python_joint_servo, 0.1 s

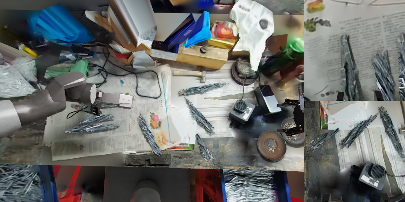R joints 1 98 -19 -90 37 -7 74, 323 -411 259, 1 49 -87, 99 -10 -4, 70. L joints -75 40 113 -91 -20 43 -44, 384 195 49, 0 0 -100, -100 7 0, 43. Camera 219 -18 932, 21 1 -98, 3 -100 0
right.servo_j([0.014, 1.709, -0.328, -1.562, 0.648, -0.125, 1.300])
right.gripper.move(0.070)
left.servo_j([-1.313, 0.704, 1.973, -1.594, -0.346, 0.743, -0.777])
left.gripper.move(0.043)

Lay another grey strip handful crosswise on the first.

left.servo_j([-1.304, 0.718, 1.959, -1.572, -0.365, 0.751, -0.770])
left.gripper.move(0.045)
